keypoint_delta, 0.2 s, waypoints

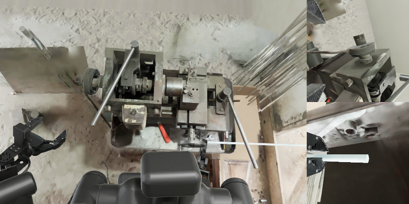R 291 1326 221, 27 33 90, 12 -94 31, 12. L -387 923 230, 35 58 74, 90 2 -44, 108. Camera 1404, 0 95 33, 100 0 0

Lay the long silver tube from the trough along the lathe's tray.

R485501501500490504497513496
